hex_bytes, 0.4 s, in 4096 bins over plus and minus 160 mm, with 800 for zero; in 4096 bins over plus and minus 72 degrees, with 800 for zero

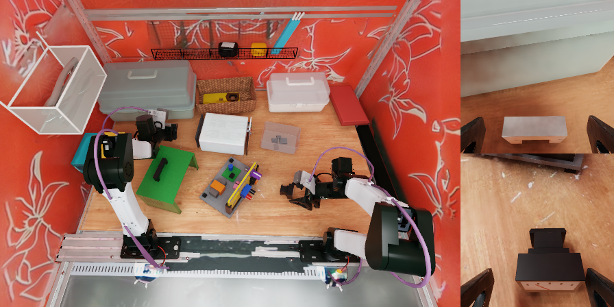R 219 807 308, -73 65 20, 29 3 96, 71. L -289 797 622, 16 49 86, 98 -1 -17, 75. Camera 845, -2 86 51, 100 2 0

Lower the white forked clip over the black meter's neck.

7DD81A8237EC80C7FC3A27B98107FC7F97E27F22F5
